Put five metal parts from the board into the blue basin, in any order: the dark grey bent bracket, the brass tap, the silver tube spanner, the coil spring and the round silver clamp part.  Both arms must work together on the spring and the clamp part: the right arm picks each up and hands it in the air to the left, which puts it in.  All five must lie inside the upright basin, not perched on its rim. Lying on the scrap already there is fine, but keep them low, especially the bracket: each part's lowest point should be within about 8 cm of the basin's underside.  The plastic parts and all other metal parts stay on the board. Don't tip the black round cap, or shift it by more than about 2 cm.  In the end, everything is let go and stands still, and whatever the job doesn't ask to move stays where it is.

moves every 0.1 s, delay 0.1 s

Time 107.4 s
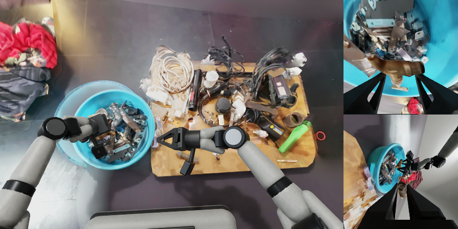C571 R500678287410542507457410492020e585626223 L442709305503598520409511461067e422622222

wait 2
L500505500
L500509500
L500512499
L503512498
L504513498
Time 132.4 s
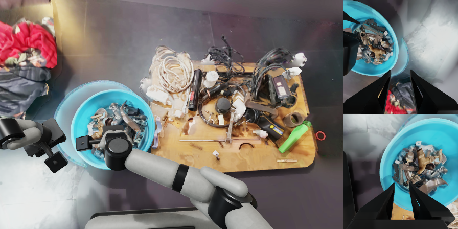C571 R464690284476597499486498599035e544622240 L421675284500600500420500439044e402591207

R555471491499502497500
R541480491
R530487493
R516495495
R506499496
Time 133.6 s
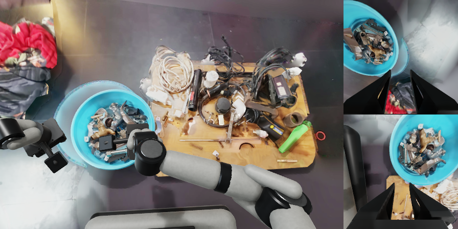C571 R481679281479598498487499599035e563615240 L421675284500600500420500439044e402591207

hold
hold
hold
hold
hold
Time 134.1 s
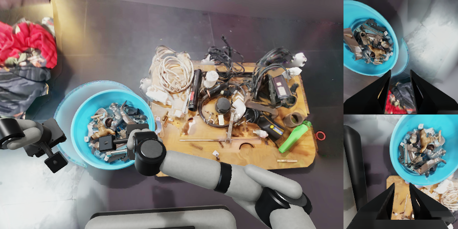C571 R481679281479598498487499599035e563615240 L421675284500600500420500439044e402591207

hold
hold
hold
hold
hold
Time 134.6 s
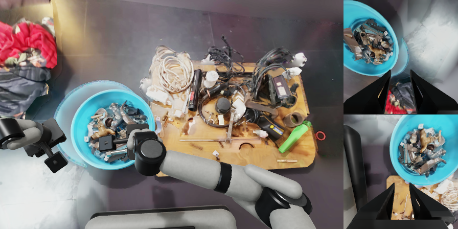C571 R481679281479598498487499599035e563615240 L421675284500600500420500439044e402591207

done
